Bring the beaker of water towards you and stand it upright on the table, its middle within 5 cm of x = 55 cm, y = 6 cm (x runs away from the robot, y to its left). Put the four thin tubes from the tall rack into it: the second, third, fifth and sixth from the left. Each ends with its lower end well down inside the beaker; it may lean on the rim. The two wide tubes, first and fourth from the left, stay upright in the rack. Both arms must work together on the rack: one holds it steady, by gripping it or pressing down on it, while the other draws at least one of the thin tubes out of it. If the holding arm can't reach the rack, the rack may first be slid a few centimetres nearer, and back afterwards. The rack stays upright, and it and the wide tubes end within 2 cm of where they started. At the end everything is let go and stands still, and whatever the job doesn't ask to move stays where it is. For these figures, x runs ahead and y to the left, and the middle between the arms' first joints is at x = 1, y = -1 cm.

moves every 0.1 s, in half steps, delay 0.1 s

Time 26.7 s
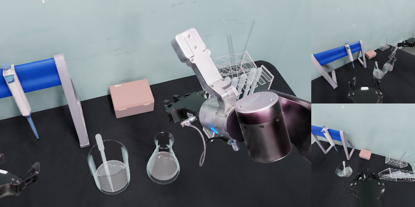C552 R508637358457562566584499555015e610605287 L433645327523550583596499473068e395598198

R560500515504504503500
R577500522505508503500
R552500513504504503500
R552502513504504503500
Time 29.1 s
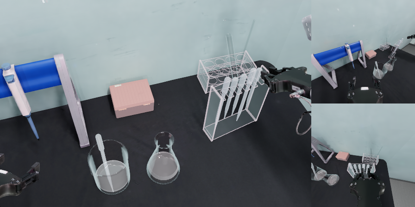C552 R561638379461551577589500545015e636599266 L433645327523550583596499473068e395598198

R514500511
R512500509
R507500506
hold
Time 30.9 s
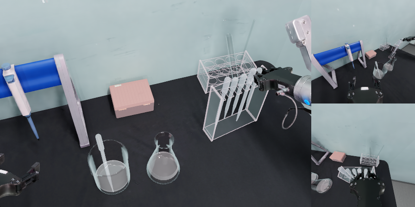C552 R559649389461550577589500545011e629604273 L433645327523550583596499473068e395598198

hold
R500476498
R503448496
R502414500
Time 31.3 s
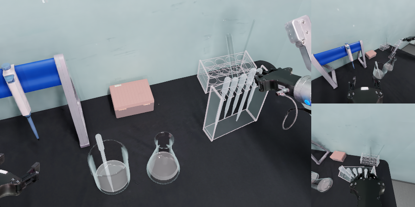C552 R559647388461551576589500545010e630604273 L433645327523550583596499473068e395598198

R504398501
R508396489
R515398479
R522410462
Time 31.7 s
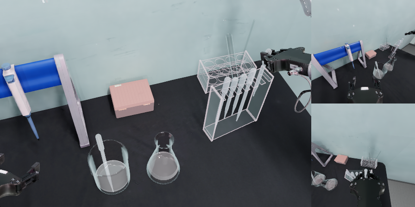C552 R561627386461552576589500545010e633598270 L433645327523550583596499473068e395598198

R527416450
R521450470
R509478494
hold
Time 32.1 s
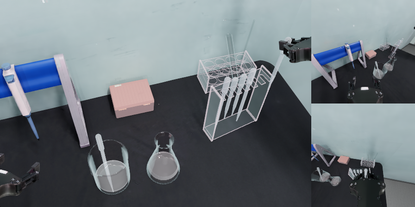C552 R564617380461550577589500545010e636595266 L433645327523550583596499473068e395598198

hold
R471500492498498500500
R442502484496496497500
R421502479496492497500
R446500487498494500500
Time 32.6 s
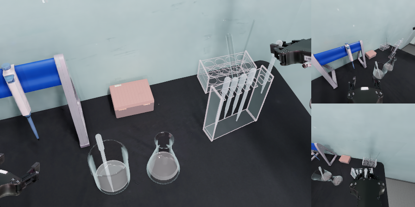C552 R558618378461553576589499546010e635595269 L433645327523550583596499473068e395598198

R448502487496494499500
R438504485495494497500
R422504482495492497500
R446502487
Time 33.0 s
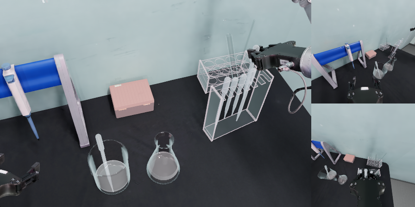C552 R546619375459556572587499550010e630597274 L433645327523550583596499473068e395598198

R446502487498494500500
R436504485496494497500
R423506480495492497500
R446502487496494499500
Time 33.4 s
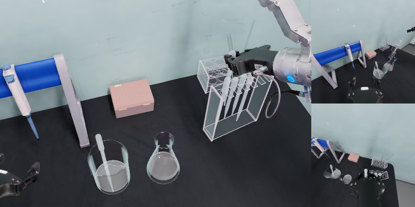C552 R532620371457559569584499554010e623598280 L433645327523550583596499473068e395598198

R448502487496496499500
R440504485495496497500
R423504480495492497500
R448502487496494497500
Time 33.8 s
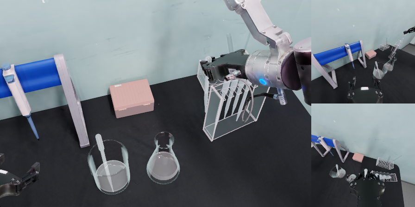C552 R522621369456561566583499556010e616599285 L433645327523550583596499473068e395598198

R448504487496496497500
R439504487496496497500
R423506480495492497500
R448502487496494497500
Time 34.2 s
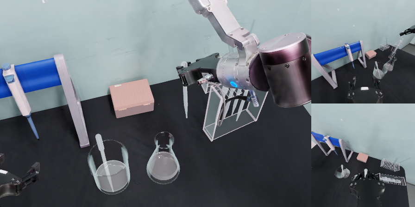C552 R510622366455564562581499559010e607599290 L433645327523550583596499473068e395598198

R448502487496494497500
R440504485495496497500
R425506478495494497500e445480519
R448504487496494499500e465478513
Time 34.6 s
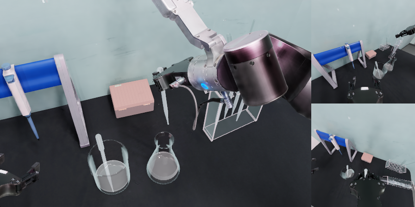C552 R496623362454568558578500562010e597597294 L433645327523550583596499473068e395598198

R451502490498496498500
R441506488496496497500
R423508478495492497500
R448506487496496497500
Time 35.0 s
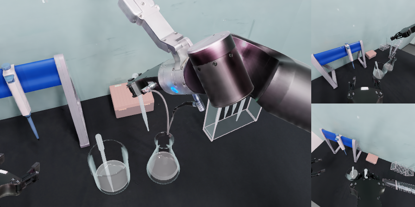C552 R484624360454570554576500565010e588595296 L433645327523550583596499473068e395598198

R450508487
R442514486e452492504
R427518479e442492502
R450512487
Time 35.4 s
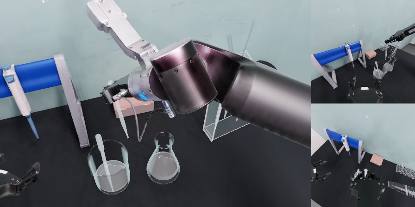C552 R473627357454571554576500566010e578594297 L433645327523550583596499473068e395598198

R459516489
R459522491
R461542484
R471554484
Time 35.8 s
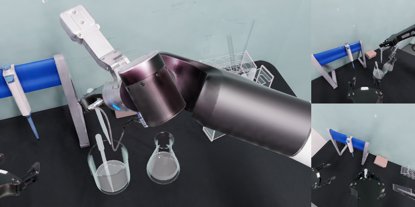C552 R464631354453570554575500566010e571596297 L433645327523550583596499473068e395598198

R489568485
R501574486
R507578485
R508556491
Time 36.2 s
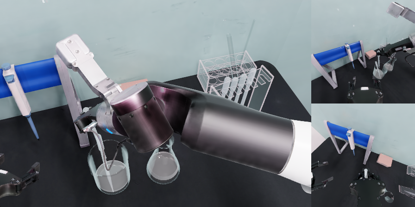C552 R463642352453570554575500566010e570600296 L433645327523550583596499473068e395598198

R506552491
R508552493
R508556491
R508544493
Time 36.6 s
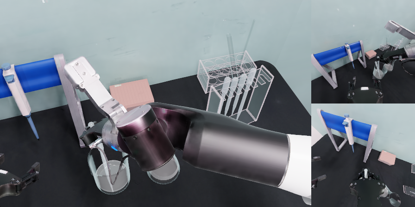C552 R464654351454570554575500566010e571606295 L433645327523550583596499473068e395598198

R506534493
R505528495
R503518496
R504516499
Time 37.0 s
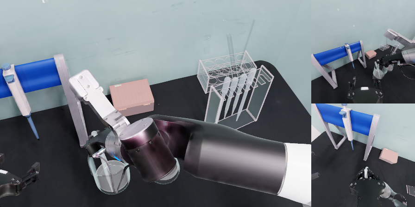C552 R465659350454571554575500566010e572608294 L433645327523550583596499473068e395598198

R504516499
R504518499
R502518498
R504518499e503516495
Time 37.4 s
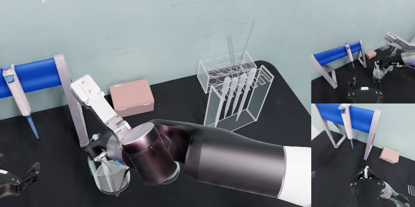C552 R465662349453570554575500566010e572609294 L433645327523550583596499473068e395598198

R504512499
R500506498498500502507
R500502500500500500507
R502502500500500500505
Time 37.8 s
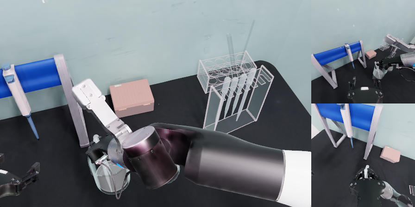C552 R465664349453571553575500566013e572611293 L433645327523550583596499473068e395598198

hold
hold
hold
hold
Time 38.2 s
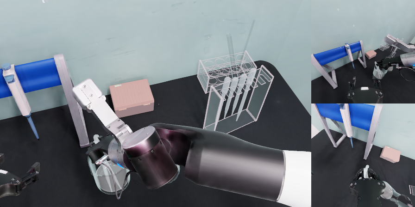C552 R465664349453571553575500566016e573611294 L433645327523550583596499473068e395598198

hold
R511464498
R522428494
R540418506505504503500
R552432513507508506500
R560458515505508505500
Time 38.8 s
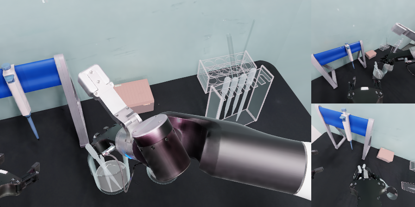C552 R473651349454569556577499564016e580608294 L433645327523550583596499473068e395598198

R556468516505506503500
R562484515505506503500
R569492514505506503500
R574500516504506503500
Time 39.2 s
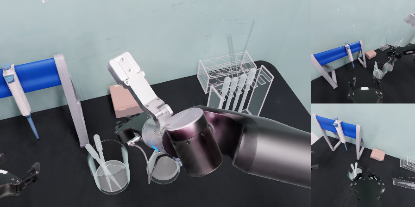C552 R485647352455566560579499561016e591607293 L433645327523550583596499473068e395598198

R551500511e544514485
R550500513504504503500e543514482
R559500510505506505500
R576502516505508503500
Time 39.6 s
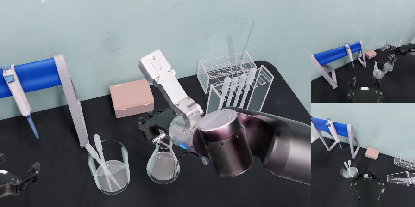C552 R497647355455563564582499558016e602608290 L433645327523550583596499473068e395598198

R553502511
R553500511502504502500
R561498513505506503500
R576500518505508503500
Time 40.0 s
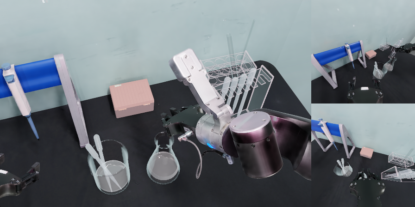C552 R507646357456560566583499556016e610608286 L433645327523550583596499473068e395598198

R551502509
R553502511504504501500
R561500513505506503500
R576502516504508503500
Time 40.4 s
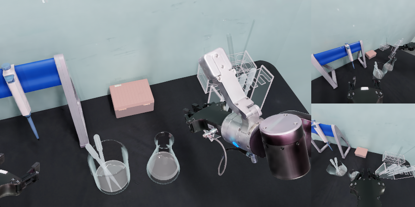C552 R519646359457557570585499553016e619607281 L433645327523550583596499473068e395598198

R553500511
R552500513504504503500e530500472
R561500513505506503500e536498465
R578504516504508503500
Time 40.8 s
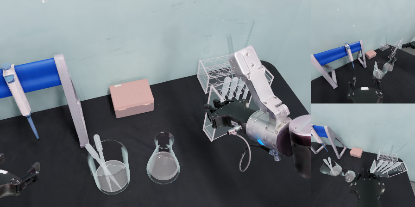C552 R533646363459554573587500549016e628605274 L433645327523550583596499473068e395598198

R551502509
R549500510504506501500
R551500511505506503500
R557494520504504503500
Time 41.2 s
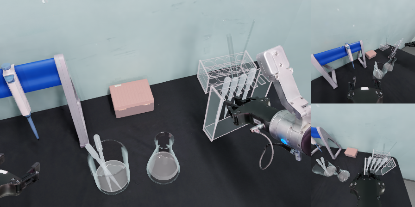C552 R542646365460552576588500547016e633603269 L433645327523550583596499473068e395598198

R550488525502504500500
R533488519
R525466538
R526444561
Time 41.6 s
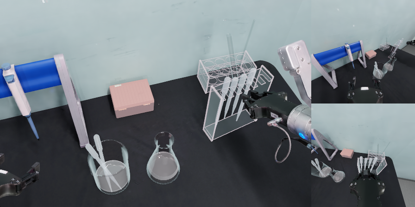C552 R551644369461551576589500545016e636601266 L433645327523550583596499473068e395598198

R518450549
R503478517
hold
hold
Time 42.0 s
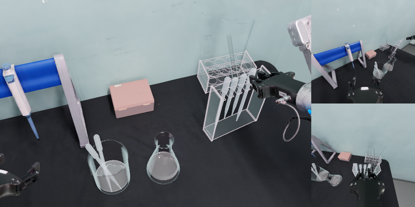C552 R553638375462550578590500545016e634600269 L433645327523550583596499473068e395598198

hold
R488508518
R482516537
R480530537
R483536531
R490542520
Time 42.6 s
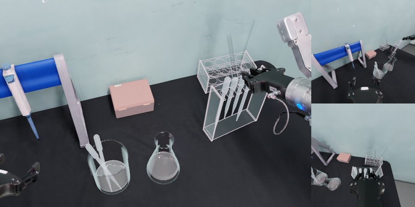C552 R550641381461550578589500545016e631602272 L433645327523550583596499473068e395598198

R493544513
R497536505
R498526502
R500514500500500500493
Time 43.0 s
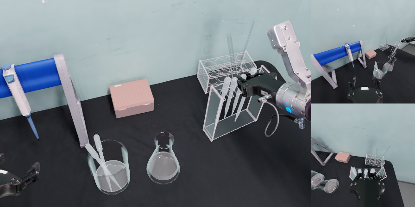C552 R549648384461550578589500545016e628605274 L433645327523550583596499473068e395598198

R500508498500500500493
R500506498
R502504500
R502478498
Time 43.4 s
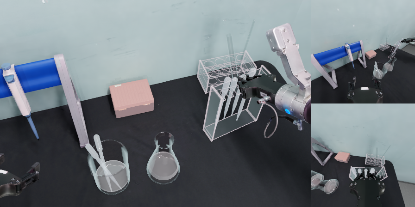C552 R549649384461550578589500545009e628605274 L433645327523550583596499473068e395598198

R503450496
R502416500
R502398502
R508396491
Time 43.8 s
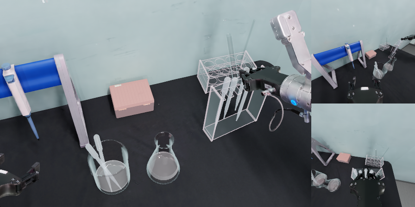C552 R549637383461551577589500545009e630601273 L433645327523550583596499473068e395598198

R513400478
R522410462
R529416451
R521450470e519494475
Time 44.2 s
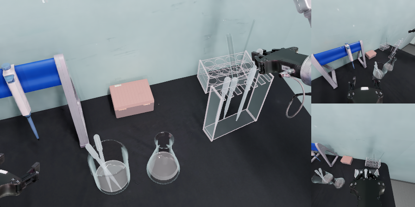C552 R553620375461551577589501545009e633597271 L433645327523550583596499473068e395598198

R508480493e506504493
hold
hold
hold
